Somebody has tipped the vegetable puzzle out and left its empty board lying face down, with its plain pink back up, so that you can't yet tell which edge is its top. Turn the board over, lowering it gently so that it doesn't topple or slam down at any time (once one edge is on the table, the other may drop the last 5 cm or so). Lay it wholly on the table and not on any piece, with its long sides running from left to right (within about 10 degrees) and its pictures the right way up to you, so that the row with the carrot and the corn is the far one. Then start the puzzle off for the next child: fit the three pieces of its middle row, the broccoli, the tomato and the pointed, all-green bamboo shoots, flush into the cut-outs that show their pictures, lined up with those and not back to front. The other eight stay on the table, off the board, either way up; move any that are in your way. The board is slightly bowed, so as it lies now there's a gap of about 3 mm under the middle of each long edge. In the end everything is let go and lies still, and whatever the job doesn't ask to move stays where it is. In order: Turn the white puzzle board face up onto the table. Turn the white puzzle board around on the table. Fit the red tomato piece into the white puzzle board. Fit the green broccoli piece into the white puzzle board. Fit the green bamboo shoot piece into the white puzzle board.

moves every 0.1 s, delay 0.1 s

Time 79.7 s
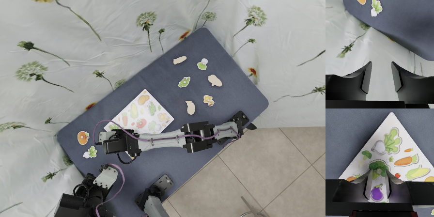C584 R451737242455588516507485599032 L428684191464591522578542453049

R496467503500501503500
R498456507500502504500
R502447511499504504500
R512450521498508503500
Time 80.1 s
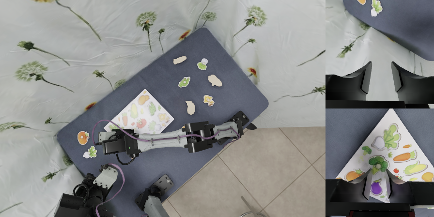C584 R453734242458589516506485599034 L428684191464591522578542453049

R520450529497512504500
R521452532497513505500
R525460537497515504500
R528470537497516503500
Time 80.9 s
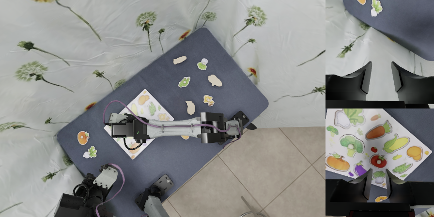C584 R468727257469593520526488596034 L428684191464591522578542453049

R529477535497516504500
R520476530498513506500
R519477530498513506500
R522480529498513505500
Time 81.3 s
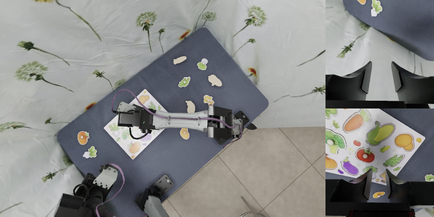C584 R477726265474594521538490592034 L428684191464591522578542453049

R528482533497515504500
R520480529498513505500
R521480529499513506500
R524482528498513505500
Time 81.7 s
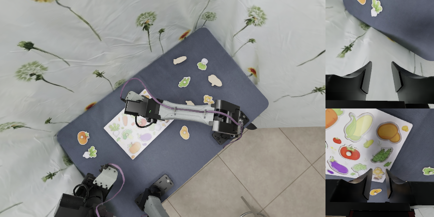C584 R485726273479596521549492587034 L428684191464591522578542453049

R530485532498515504500
R521484528499513505500
R522485529499513505500
R524486528499513504500
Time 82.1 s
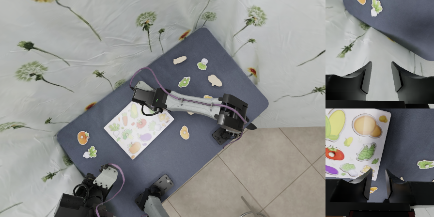C584 R494727281483597520560494580034 L428684191464591522578542453049

R530487531498514504500
R523486527499512505500
R524487527499512504500
R524488527499513504500
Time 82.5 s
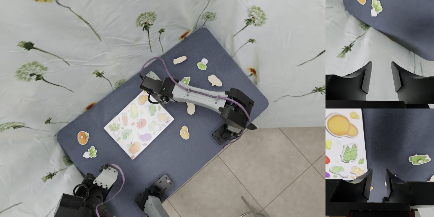C584 R502728289488598518569495572034 L428684191464591522578542453049

R530490530498514503500
R525489526500512504500
R525489525500512504500
R526490525500512504500
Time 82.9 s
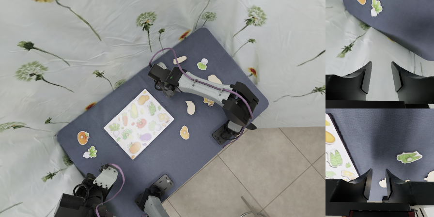C584 R510730297491598516578497562034 L428684191464591522578542453049

R530491530499514503500
R525490526500511503500
R522492523500510503500
R520494518500508503500
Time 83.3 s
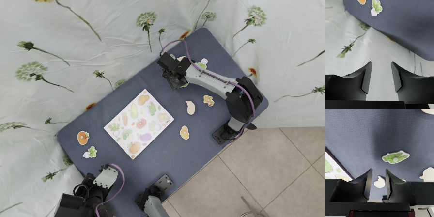C584 R518730306493599514586499551034 L428684191464591522578542453049

R521496517500507502500
R521497517500507501500
R516497514501505501500
R512500509501503501500
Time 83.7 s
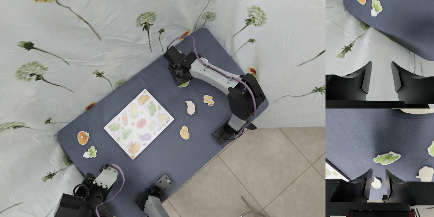C584 R523731310494599512590500544034 L428684191464591522578542453049

R510502507
R509504507
R507505509502501502500
R506505509502501502500
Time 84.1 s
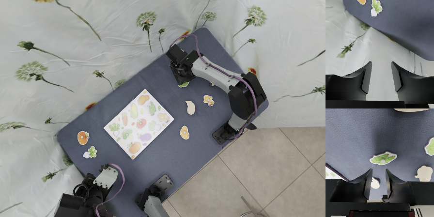C584 R526732311494599511591500542034 L428684191464591522578542453049

R505506508
R503507508
R503505507503500501500
R503502507503500501500
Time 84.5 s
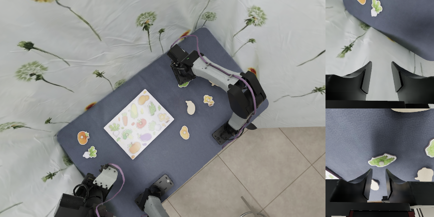C584 R526734311494599511591501541034 L428684191464591522578542453049

R503500507503500502500
R502499507503500502500
R503499507503500502500
R503498507
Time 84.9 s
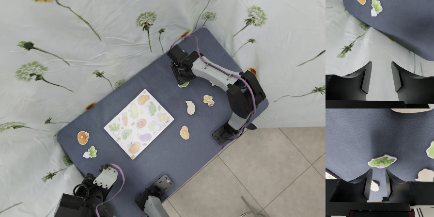C584 R526735311494599511591501541034 L428684191464591522578542453049

R503498506
R501496504
R499495503
R499494502
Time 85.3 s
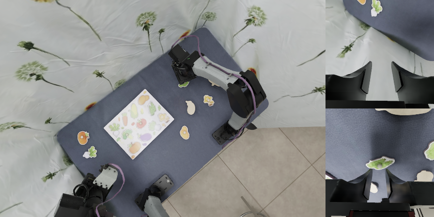C584 R527736312494599512591501541034 L428684191464591522578542453049

R499494502
R499494501
R499495501
R499498500
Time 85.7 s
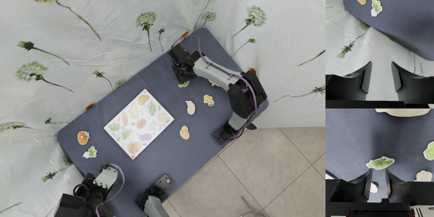C584 R527735313493599513591501541034 L428684191464591522578542453049

hold
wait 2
R501509499
R502517499
R502519499
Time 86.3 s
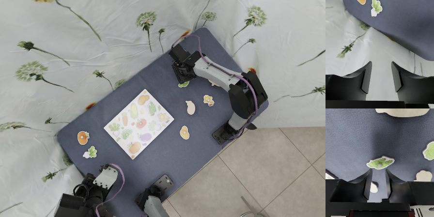C584 R527735312492599513591502541034 L428684191464591522578542453049

R500518501
R499515502500500500494
R499515502499500499494
R501513500498500498493
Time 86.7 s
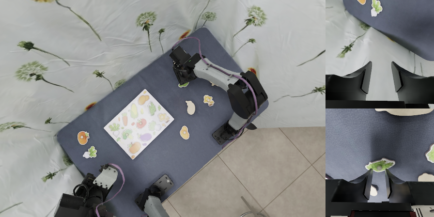C584 R527738312491599514591502541030 L428684191464591522578542453049

R501513499498500498500
R502513499497500497500
R502513498497500497500
R503513498497500497500
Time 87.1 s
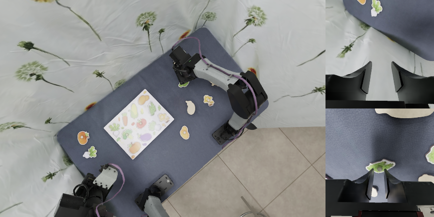C584 R527738313491598515591502541026 L428684191464591522578542453049

R502512498497500498500
R502509499498500498492
R501505500499500499492
R501505499499500499486
